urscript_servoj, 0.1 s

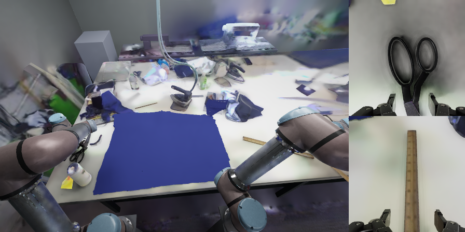R joints 18 -58 86 -96 -71 40, 381 -780 71, 20 43 -88, 91 -42 0, 70. L joints 110 -62 102 -129 -89 40, 517 636 28, 0 0 -100, 34 94 -1, 54. Camera -103 14 969, 67 -4 -74, -8 -100 -2
servoj([0.3145, -1.0132, 1.5090, -1.6820, -1.2415, 0.6964]) # right
rq_move(52) # right
servoj([1.9237, -1.0886, 1.7730, -2.2440, -1.5619, 0.7041]) # left
rq_move(98) # left

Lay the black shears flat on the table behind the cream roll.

servoj([1.9214, -1.1256, 1.7527, -2.1887, -1.5619, 0.7021]) # left
rq_move(97) # left
